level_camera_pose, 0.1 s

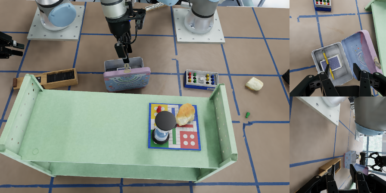R -465 671 578, 85 50 18, 49 -87 10, 40. L -36 643 539, 21 95 -23, -15 -20 -97, 61. Camera 807, 4 87 49, 100 -5 0
R384668394585550518549413510040 L491661385521595477485480403061

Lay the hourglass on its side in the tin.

L499643363531581451451470418070
